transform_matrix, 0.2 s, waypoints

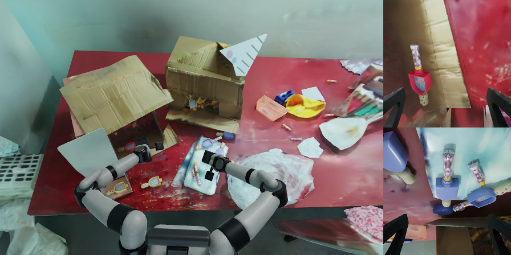R 482 -153 147, 47 -15 -87, 31 95 1, 89. L 508 252 145, 35 10 -93, -89 -27 -36, 89. Camera -98 -38 1332, 55 2 -83, 6 -100 1
right matrix: -0.822 0.315 0.474 0.482 0.276 0.949 -0.151 -0.153 -0.498 0.007 -0.867 0.147; gripper: 0.089
left matrix: 0.291 -0.892 0.345 0.508 -0.957 -0.274 0.098 0.252 0.007 -0.359 -0.933 0.145; gripper: 0.089

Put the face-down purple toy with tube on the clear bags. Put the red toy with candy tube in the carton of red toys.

right matrix: -0.822 0.325 0.467 0.481 0.281 0.946 -0.163 -0.156 -0.495 -0.003 -0.869 0.148; gripper: 0.090
left matrix: 0.289 -0.893 0.345 0.507 -0.957 -0.272 0.097 0.251 0.007 -0.358 -0.934 0.146; gripper: 0.090
